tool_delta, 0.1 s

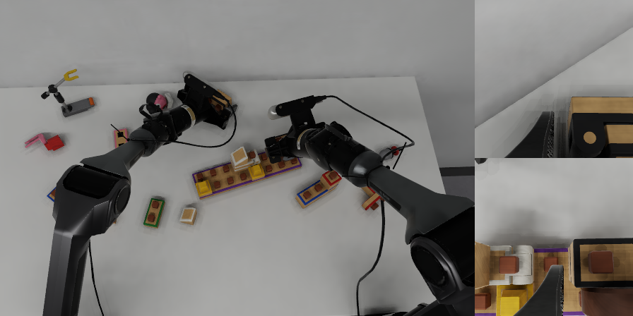R 119 756 400, -17 86 48, 95 0 32, 82. L -44 833 563, 54 50 68, 79 0 -62, 89. Camera 853, 0 90 43, 100 -1 0

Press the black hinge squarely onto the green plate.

R495500492500498499501 L498497502501499500501
